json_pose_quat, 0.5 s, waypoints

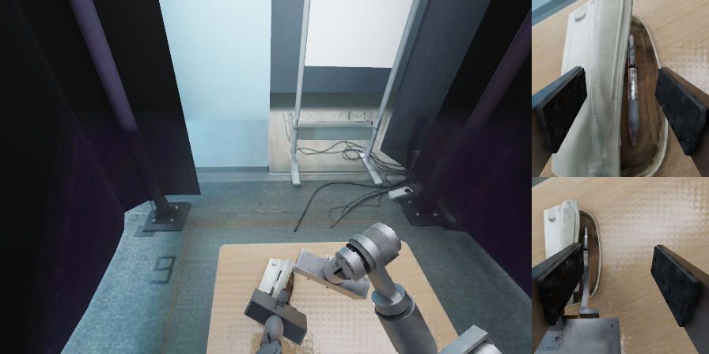R 431 -157 220, 40 -2 -91, -39 -91 -15, 50. L 452 -49 78, 72 -13 -68, -38 -90 -23, 50. Base. Camera 58 1 906, 77 -1 -63, -1 -100 0
{"right": {"position": [0.431, -0.157, 0.220], "rotation": [0.032, -0.956, 0.209, -0.204], "gripper": 0.050}, "left": {"position": [0.452, -0.049, 0.078], "rotation": [0.029, -0.888, 0.226, -0.399], "gripper": 0.050}, "base": [0.000, 0.000, 0.000]}

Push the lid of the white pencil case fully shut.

{"left": {"position": [0.451, -0.053, 0.071], "rotation": [-0.006, -0.895, 0.213, -0.391]}}
